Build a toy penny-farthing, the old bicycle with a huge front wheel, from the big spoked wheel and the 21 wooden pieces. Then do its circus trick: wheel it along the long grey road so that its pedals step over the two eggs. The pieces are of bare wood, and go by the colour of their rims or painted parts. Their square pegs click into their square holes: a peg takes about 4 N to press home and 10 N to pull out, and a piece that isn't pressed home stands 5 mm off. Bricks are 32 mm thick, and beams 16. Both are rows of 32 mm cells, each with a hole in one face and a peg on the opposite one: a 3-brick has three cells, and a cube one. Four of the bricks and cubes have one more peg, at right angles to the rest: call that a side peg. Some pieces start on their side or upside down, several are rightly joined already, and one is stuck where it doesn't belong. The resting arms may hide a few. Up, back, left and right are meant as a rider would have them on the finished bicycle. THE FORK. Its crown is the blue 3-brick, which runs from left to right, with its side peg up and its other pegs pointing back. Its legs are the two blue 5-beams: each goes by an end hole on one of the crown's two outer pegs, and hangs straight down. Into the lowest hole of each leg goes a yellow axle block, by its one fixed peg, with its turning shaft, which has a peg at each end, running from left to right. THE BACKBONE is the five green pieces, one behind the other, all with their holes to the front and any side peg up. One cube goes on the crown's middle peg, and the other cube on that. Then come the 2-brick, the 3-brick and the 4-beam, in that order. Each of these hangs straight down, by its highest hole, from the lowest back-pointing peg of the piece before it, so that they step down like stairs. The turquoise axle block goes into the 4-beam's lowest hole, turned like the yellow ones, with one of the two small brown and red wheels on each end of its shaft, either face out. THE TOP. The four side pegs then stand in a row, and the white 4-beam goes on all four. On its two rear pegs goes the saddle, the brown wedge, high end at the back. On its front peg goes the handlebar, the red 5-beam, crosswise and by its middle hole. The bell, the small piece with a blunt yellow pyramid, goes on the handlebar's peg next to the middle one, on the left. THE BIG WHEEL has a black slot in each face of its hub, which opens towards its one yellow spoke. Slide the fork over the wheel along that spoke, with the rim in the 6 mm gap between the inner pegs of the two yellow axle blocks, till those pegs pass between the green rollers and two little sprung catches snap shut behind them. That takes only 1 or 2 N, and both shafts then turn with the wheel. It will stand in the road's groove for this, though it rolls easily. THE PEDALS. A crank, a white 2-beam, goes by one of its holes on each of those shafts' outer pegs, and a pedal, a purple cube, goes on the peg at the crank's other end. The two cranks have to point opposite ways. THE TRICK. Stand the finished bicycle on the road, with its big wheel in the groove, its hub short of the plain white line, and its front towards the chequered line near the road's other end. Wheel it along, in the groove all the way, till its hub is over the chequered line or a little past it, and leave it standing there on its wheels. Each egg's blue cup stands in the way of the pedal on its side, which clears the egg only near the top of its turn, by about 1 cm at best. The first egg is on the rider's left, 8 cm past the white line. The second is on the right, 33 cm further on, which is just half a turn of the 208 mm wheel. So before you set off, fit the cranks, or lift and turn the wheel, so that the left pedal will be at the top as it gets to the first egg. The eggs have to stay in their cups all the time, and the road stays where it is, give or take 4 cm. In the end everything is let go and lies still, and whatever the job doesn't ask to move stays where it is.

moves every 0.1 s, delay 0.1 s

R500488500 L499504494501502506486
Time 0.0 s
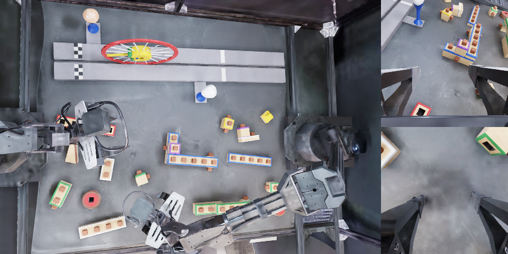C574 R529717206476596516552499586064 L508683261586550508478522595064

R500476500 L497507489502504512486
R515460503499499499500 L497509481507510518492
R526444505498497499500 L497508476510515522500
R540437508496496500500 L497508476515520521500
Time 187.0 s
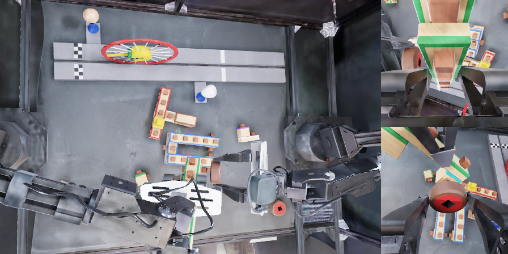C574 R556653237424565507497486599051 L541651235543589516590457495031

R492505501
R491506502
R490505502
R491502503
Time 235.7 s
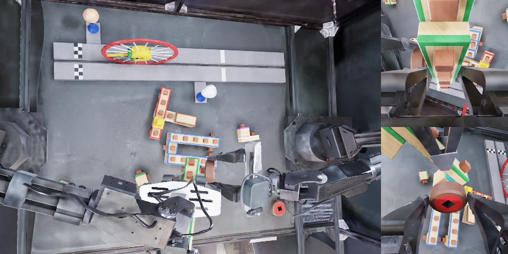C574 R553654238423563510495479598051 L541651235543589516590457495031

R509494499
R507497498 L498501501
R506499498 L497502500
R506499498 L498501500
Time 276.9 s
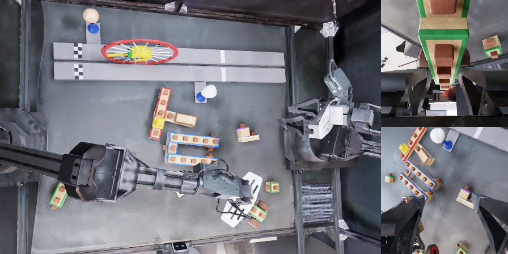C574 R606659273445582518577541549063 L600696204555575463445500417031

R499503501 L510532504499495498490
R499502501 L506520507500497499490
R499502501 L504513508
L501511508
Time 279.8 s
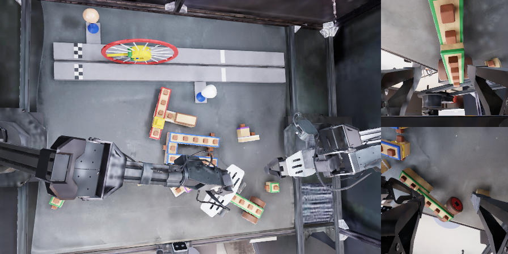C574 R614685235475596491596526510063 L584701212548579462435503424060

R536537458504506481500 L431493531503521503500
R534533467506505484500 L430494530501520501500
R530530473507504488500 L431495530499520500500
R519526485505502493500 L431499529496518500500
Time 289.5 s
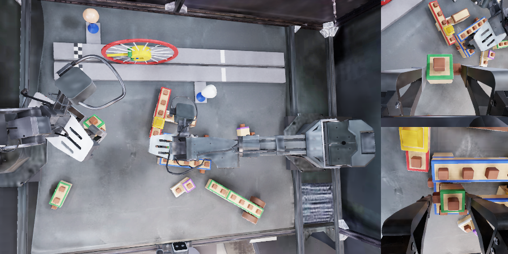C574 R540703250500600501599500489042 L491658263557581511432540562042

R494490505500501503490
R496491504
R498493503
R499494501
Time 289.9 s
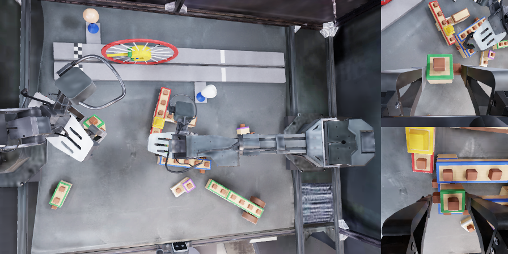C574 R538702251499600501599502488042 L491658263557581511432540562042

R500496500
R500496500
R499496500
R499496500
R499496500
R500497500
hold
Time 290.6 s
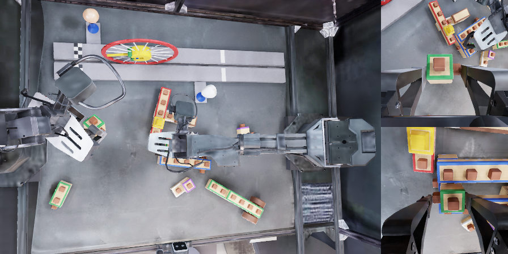C574 R538701251498600501599502488042 L491658263557581511432540562042

hold
hold
hold
R498502499505501498490
R497502497510502497490
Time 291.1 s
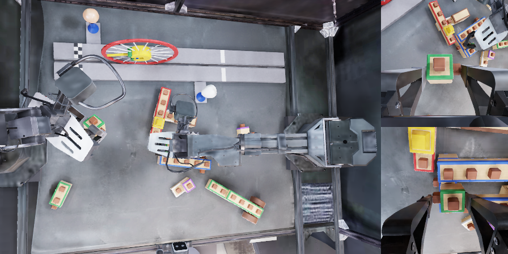C574 R538700252498600501599502487042 L491658263557581511432540562042

R496505494512501495490
R497510488512500494490
R499511490508499495490
R500510494504499497490
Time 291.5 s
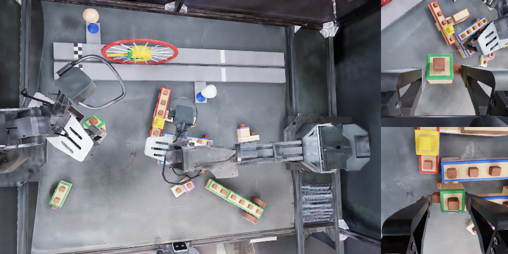C574 R536699251500599513599502485042 L491658263557581511432540562042

R500509497502499498490
R500509498
R501509497
R501509497
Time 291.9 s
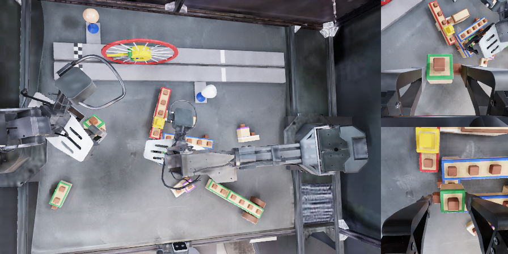C574 R536699251501599515599501485042 L491658263557581511432540562042

R501507497
R500504497
R500502497
hold
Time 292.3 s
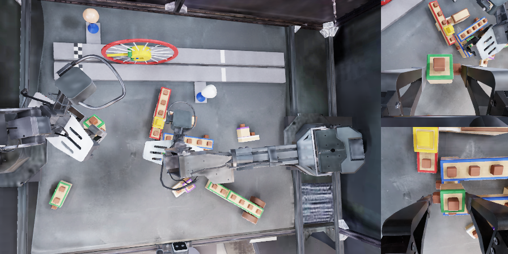C574 R536701250502599516599500486042 L491658263557581511432540562042

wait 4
R501503501
R502505502
R502505502
R503503502
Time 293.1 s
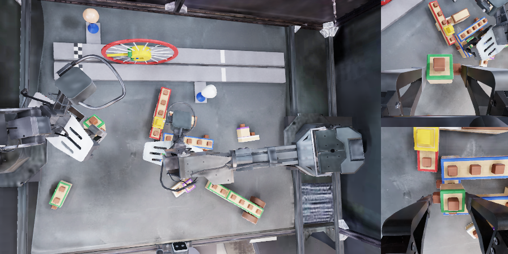C574 R536702250502599516599501486042 L491658263557581511432540562042

R503503502
R503502502
R503503502
R503505502
R502506502
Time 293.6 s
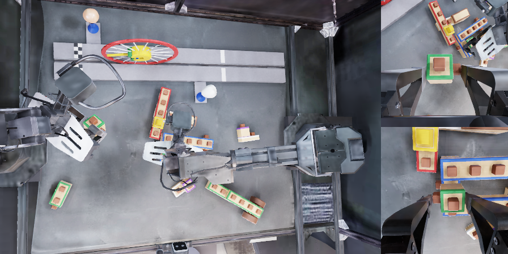C574 R536702250502599516599500486042 L491658263557581511432540562042

R503507502
R503507502
R503506502
R503506502
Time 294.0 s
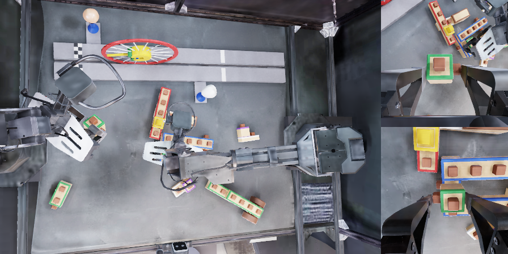C574 R536702250501599516599501486042 L491658263557581511432540562042

R503506502
R503506502
R503506502
R503506502
R503506502
R503506502
R503506502
R503506502
R503506502
R503506502
R504499502
R506493503501501499490
R506494503
R505495502
R502496501
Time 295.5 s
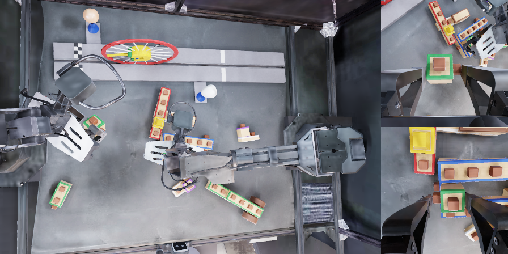C574 R537702250503599517599500485042 L491658263557581511432540562042

R501499501
R500501501
R499502501
R500504501
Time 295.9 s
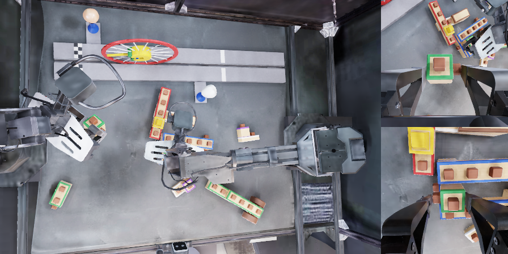C574 R537703251503598517599500485042 L491658263557581511432540562042

R501506501
R502506500
R502505501
R502504500
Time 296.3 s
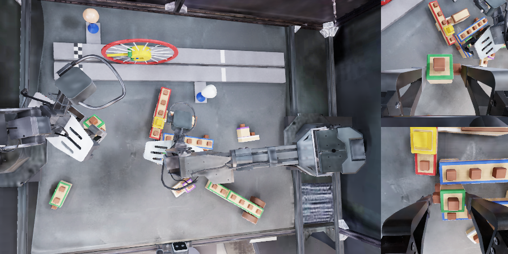C574 R537704251501599517599501485042 L491658263557581511432540562042

R503503500
R503503500
R502502500
R502501501
R502501501
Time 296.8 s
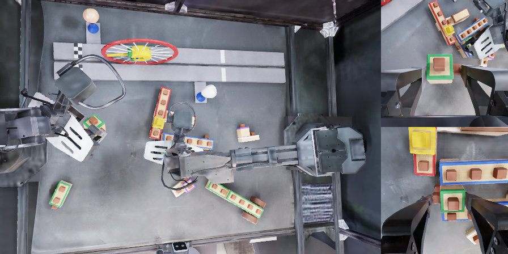C574 R537704251502599517599501485042 L491658263557581511432540562042

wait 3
R501506500500500499490
R502511499499500498490
R503517497
R504520497499500497490
R504519497499500497490
R504515498
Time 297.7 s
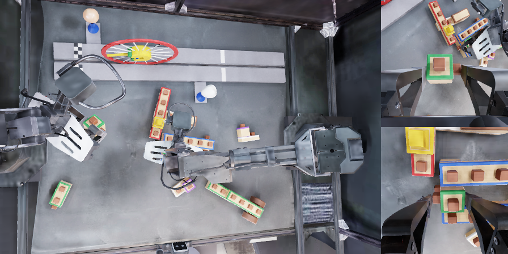C574 R537706250502599517599500486042 L491658263557581511432540562042

R504515499
R504514499
R502505501500500499490
R499494502501500500490
R500496502
R500497502
R498497501
R498497501
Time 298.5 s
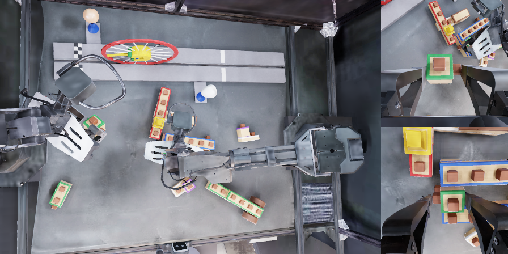C574 R538706251503598517599499485042 L491658263557581511432540562042

R498497501
R498497501
R498497501
R498498501
R498498501
R498497501
R498498500
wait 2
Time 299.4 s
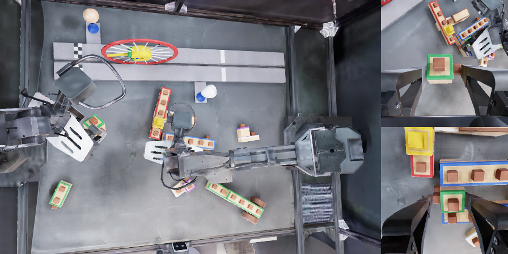C574 R538706251503598517599500485042 L491658263557581511432540562042

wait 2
R500503500
R500506500
R500505500500500500514
R501504500500500500513
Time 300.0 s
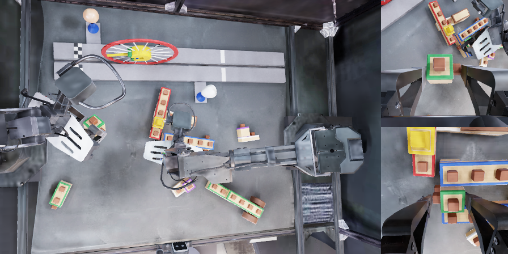C574 R537705251502598517599501485042 L491658263557581511432540562042

R502504500500500499511 L508507492503505502490
R502504500 L515514484506509504490
R503490498 L527525471512515505490
R503477496500499499500 L535533464517518505490
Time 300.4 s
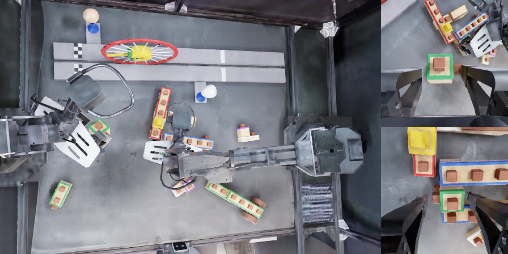C574 R537705251502598517599500485053 L495661259556582511435535568042

R520462494498490500500 L538538457521520503490
R535450491496482501500 L537541455522520501490
R552449490495475503500 L535541454521520498490
R562456490494472504500 L533542453519521496490
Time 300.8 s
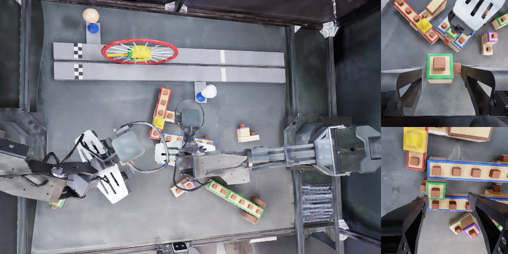C574 R545694250502599515600499499053 L509673244556581517451516586042

R566462491495471507500 L530542453516521495490
R568465492496471509500 L529543452513520495490
R567467493497472513500 L530541452509519495490
R567468493498472516500 L532538451507519494490
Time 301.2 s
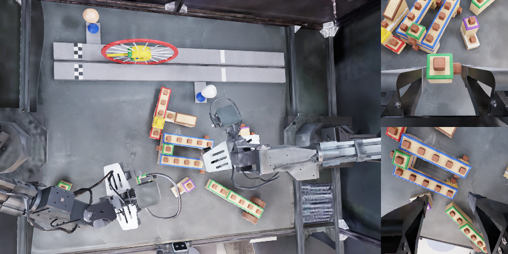C574 R568678249488599508594508534053 L521689227564575517473501596042

R566470494500472520500 L533536452503517494490
R565472495502473522500 L533537454501516495490
R556479495503477522500 L525534464500513497490
R548485496503481522500 L519532473499510498490
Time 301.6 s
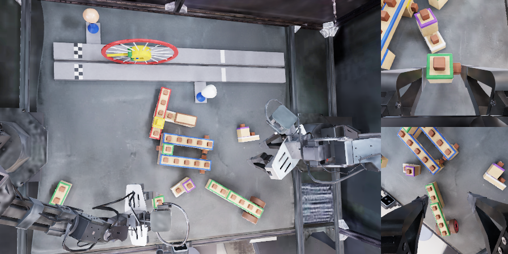C574 R591665248461592499571530564053 L533705210569572506492499600042

R535492496503485517500 L510525486499506499490
R525495498503489514500 L505518494500503498490
R513502499502495506500 L503506500
R504507499 L501500502
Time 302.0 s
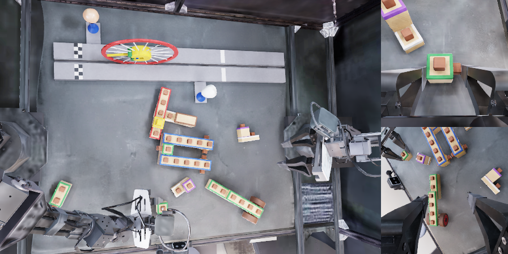C574 R603658247441580493550543576053 L537714205571571501499501600042

R499509499 L499501504
R498510499 L498501504
R498509498500499497500 L499501504
R498509498 L499500504
